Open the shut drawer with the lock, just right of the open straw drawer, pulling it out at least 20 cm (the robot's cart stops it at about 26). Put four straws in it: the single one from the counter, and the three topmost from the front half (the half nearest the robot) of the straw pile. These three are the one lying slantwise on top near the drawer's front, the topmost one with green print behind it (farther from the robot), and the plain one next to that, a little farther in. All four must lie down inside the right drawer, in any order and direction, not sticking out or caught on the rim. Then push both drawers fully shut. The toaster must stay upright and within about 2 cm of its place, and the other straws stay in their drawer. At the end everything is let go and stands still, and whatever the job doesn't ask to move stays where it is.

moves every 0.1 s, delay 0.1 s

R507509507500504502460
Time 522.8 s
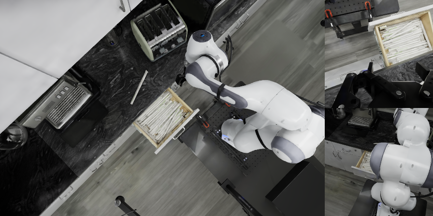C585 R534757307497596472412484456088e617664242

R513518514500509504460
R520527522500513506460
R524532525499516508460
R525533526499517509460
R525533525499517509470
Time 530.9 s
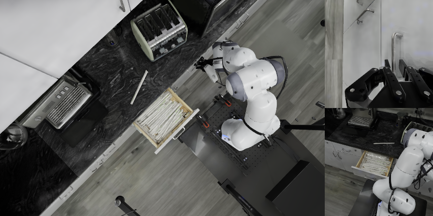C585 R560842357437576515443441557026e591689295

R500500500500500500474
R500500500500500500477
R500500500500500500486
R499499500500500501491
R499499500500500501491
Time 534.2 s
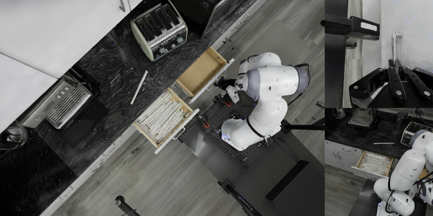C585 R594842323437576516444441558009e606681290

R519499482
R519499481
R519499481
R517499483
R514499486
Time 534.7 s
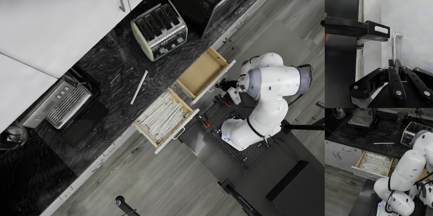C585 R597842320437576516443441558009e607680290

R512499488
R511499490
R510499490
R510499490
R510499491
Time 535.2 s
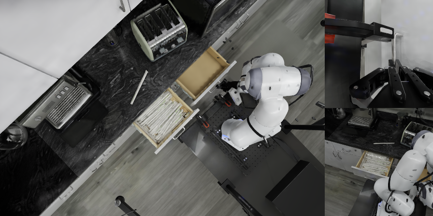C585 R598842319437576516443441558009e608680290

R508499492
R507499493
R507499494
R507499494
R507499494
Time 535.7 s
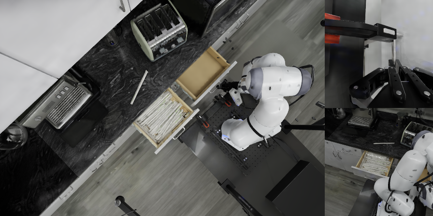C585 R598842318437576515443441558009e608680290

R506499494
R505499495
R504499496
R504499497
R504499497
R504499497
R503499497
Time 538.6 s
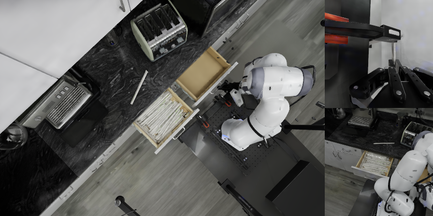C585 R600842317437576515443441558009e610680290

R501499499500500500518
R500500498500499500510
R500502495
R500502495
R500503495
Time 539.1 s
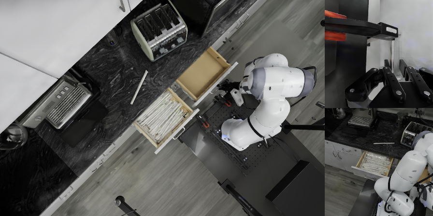C585 R600841318436576516443440557027e610679289

R500503495
R500503495
R500503495
R500503495
R506493494497500498500
R513483492496500496500
R516470493494497493500
R513458495494494490500
R503447501494490488500
R490438508496487488500
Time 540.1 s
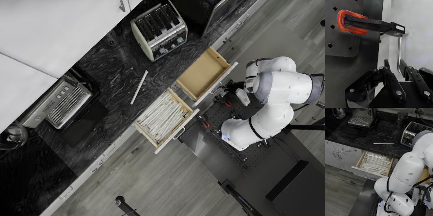C585 R609837314443582506434450556027e614674281

R481436510497485487500
R477438509498484487500
R472445506498484488500
R469452503499484488500
R464460500501482493500
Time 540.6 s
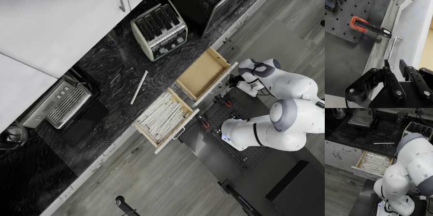C585 R609819316461591488414469540027e622666255

R461466496501479497500
R457472494502478501500
R453475493502477502500
R446479493502475503500
R442481493503473503500
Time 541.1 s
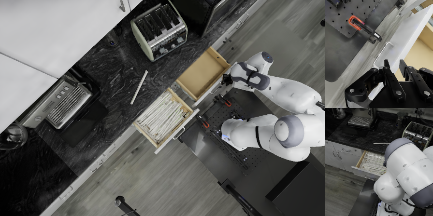C585 R599810316470594483405472514027e624665244

R441483493503472503500
R441484493503471503500
R441485493502471504500
R441485493502472504500
R441486493502472504500
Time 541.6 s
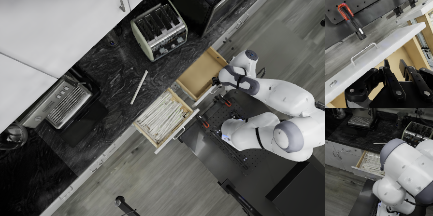C585 R583807315475595480407471479027e622664244

R440488493501472503500
R440490492501472503500
R439491492501472502500
R439491491500472502500
R439491491500472502500
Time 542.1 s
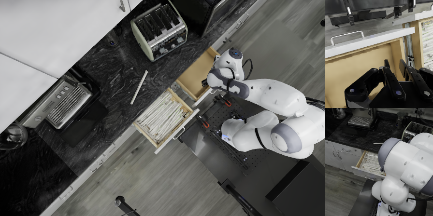C585 R566804314480596479420472447027e619664246

R439491490500472502500
R439492490501472502500
R440492489501472502500
R440492489501471502500
R441492488501471501500
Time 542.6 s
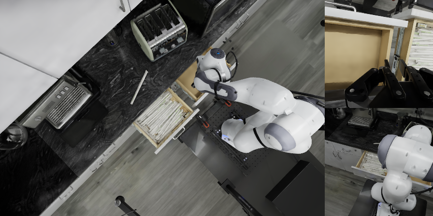C585 R549802313485597479442474423027e612665250

R441492488501471501500
R441492488501471500500
R441492487501471500500
R441492487501471500500
R440492486501471500500
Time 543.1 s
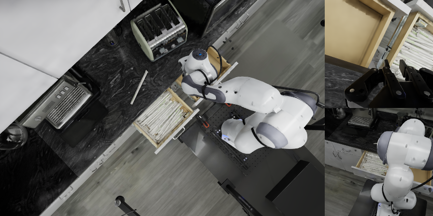C585 R533800312491598480473478406027e604666254

R440492486501471500500
R440492485501471500500
R440492485501471500500
R440492484501472500500
R440492483502472500500
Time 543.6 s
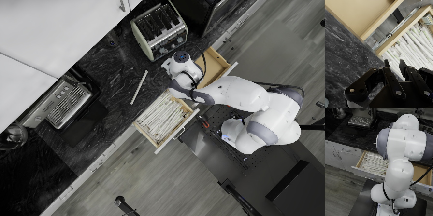C585 R516798311496599484506484401027e596668257

R440492483502471500500
R439492482502471500500
R438492481501471500500
R437493482501472500500
R436494482501472500500
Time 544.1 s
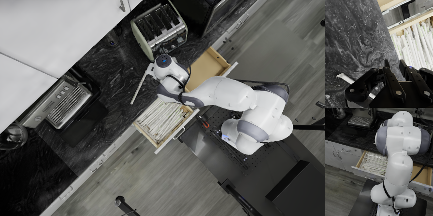C585 R499796311499599489539491408027e587672260

R437497483502472500500
R438499484502471500500
R441502485502471500500
R444504486501472500500
R456503485500480499500
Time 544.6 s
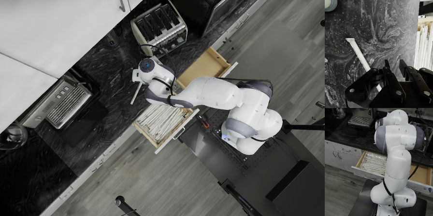C585 R482796311500600495568497426027e578677264

R460504486500481499500
R464504486500482499500
R465503485500482500500
R470501483499487500500
R472501482499489500500
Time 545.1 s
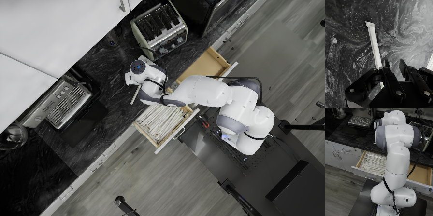C585 R474799314500600499582499443027e571683267

R474501482499490500500
R475500482499490500500
R475501482499491500500
R475501482499491500500
R475501482499492500500
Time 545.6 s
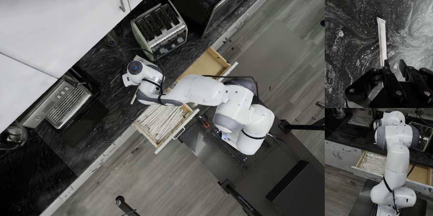C585 R470801315500600500588500452027e569685269

R476500481499493500500
R478498480499495500500
R480497479498496500500
R481496478498497500500
R483495478498497500500
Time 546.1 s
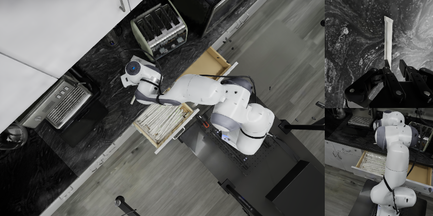C585 R468803316501600502590500457027e567687270

R483495477498498500500
R484495477
R487496480
R491497486
R496499493
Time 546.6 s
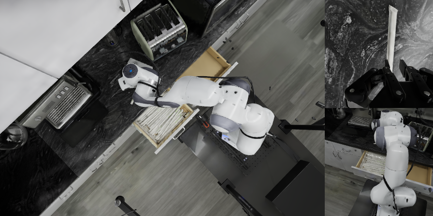C585 R464801312500600501592500460027e566688269

hold
hold
hold
hold
hold
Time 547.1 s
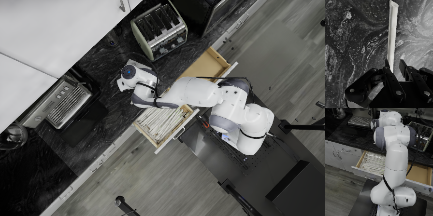C585 R463802311501600500591499459027e565688269

R501499501
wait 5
R500505500
R499510500
R499514501
R498513501
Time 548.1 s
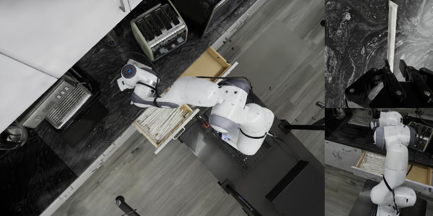C585 R464802311501600500591499458027e565688269

R497513501
R496512502
R495512503
R494510503
R494511503
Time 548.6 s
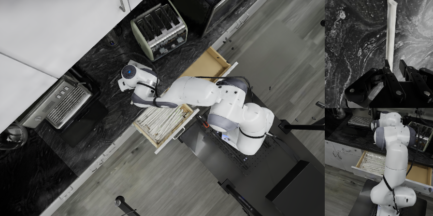C585 R465806310502600499591497458027e564690269

R494512503
R494510503
R494508503
R494506504
R494504504502499502500
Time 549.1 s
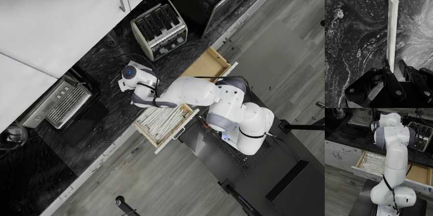C585 R464808310502600498591497458027e563691270

R496503503
R498502503
R499501502
hold
hold
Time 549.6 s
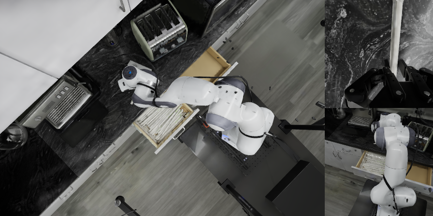C585 R463809311500600499591499458027e563691270

hold
hold
hold
hold
hold
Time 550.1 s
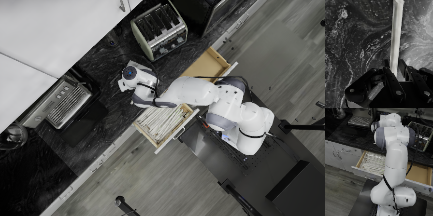C585 R463809311500600500591500459027e563691270

R500500500500500500473
R500500500500500500473
R500500500500500500475
R500500500500500500485
R500500500500500500495
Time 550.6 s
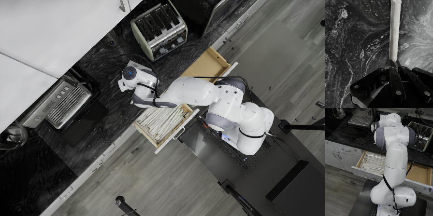C585 R463809311501600500591500459005e563691270

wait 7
R501492499
R502484498
R507475493
R513467488
R519464484
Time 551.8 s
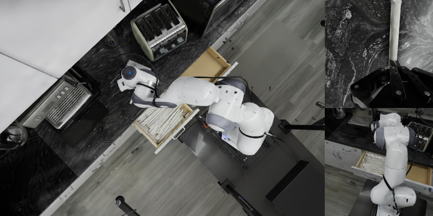C585 R462806312499600501591501459004e563690270

R524464481
R524474482
R521484484498501498496
R518492486497502498496
R515497488497502498496
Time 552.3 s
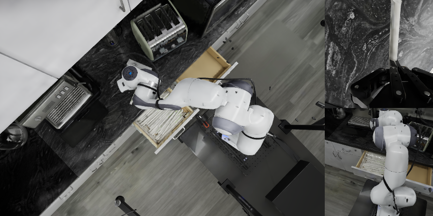C585 R464797310499600502592502460004e568685267

R514498489497502498496
R513497489497502498496
R511496490497502499496
R507495493
R505496496
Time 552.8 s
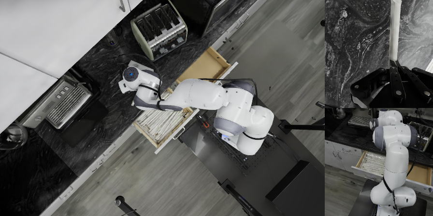C585 R467797307500600501591500459004e569684266

R502498500
hold
R499502501
R498502501
R497502500
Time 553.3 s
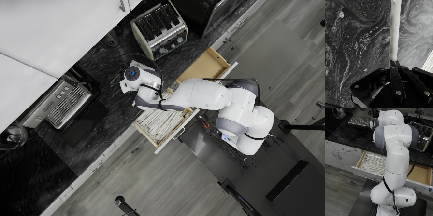C585 R468796307500600500591499458004e571682266

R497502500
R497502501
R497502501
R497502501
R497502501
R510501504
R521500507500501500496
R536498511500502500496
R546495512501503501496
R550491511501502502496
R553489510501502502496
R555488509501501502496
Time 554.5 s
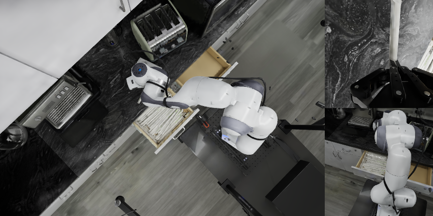C585 R479797311502600498588497453004e575679266

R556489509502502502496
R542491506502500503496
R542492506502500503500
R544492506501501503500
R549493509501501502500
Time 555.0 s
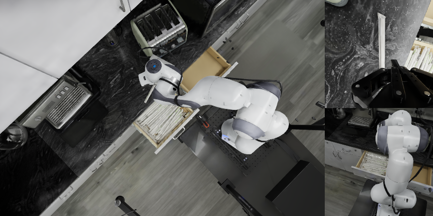C585 R495795314502600498587497450000e585674262

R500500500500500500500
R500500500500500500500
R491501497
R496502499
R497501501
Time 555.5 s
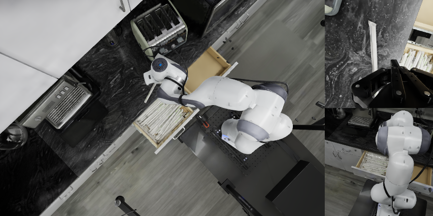C585 R500795315503600498586497449000e588672261

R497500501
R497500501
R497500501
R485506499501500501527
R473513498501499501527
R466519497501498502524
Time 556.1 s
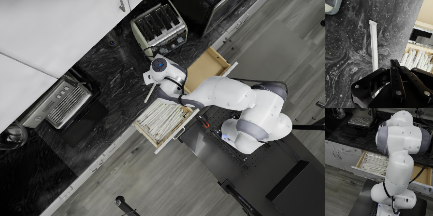C585 R499795314502600498586497449007e587672261

R464522499502498502515
R468522501502499502506
R474518502
R482515504
R489513505
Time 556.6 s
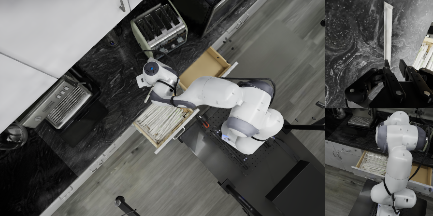C585 R488802312501600497587498450027e580677265

R493512505503499501500
R495511505503499501500
R496509504503499500500
R497509504503499500500
R497509504503499500500
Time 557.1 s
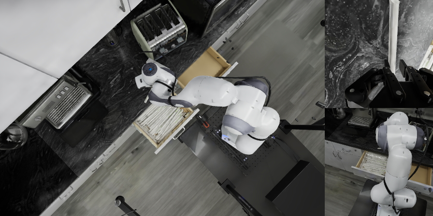C585 R487806312500600497587498450027e577679267

R497508505503499500500
R498506505503499500500
R498503505504499501500
R498501505504499501500
R499500505504499501500
